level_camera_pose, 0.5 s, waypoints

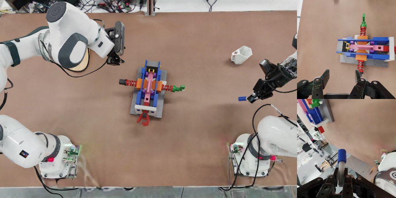R 475 769 277, -69 49 -54, 68 69 -24, 13. L -122 685 463, 40 89 22, -3 25 -97, 58. Camera 1039, 0 94 34, 100 0 0
R619692319431549446568569476013 L469671366540589522497525403058

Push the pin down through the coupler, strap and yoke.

R583686321428530437519595524000 L490662356541581541448558437058
